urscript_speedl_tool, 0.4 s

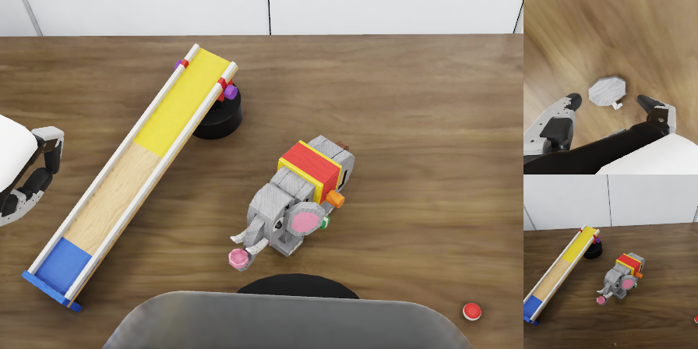R 454 817 495, 1 100 2, 50 -2 87, 72, tips -5 93 187, -5 184 182, -14 122 115, -33 124 111, -52 127 109. L -258 605 379, 24 88 41, 45 -48 75, 0, tips 8 140 168, 7 155 171, 17 123 114, 36 124 110, 55 127 108. Camera 864, -5 85 52, 100 6 0

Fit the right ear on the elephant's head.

speedl(in_tool([-0.006, -0.001, 0.012, 0.03, -0.02, 0.03]), a=5) # right
rq_move(61) # right
set_thumb([0.000, 0.000, 0.000]) # right
set_index([0.000, 0.000, 0.000]) # right
set_middle([0.000, 0.000, 0.000]) # right
set_ring([0.000, 0.000, 0.000]) # right
set_little([0.000, 0.000, 0.000]) # right
speedl(in_tool([0.000, 0.000, 0.000, 0.00, 0.00, 0.00]), a=5) # left
rq_move(255) # left
set_thumb([0.000, 0.000, 0.000]) # left
set_index([0.000, 0.000, 0.000]) # left
set_middle([0.000, 0.000, 0.000]) # left
set_ring([0.000, 0.000, 0.000]) # left
set_little([0.000, 0.000, 0.000]) # left
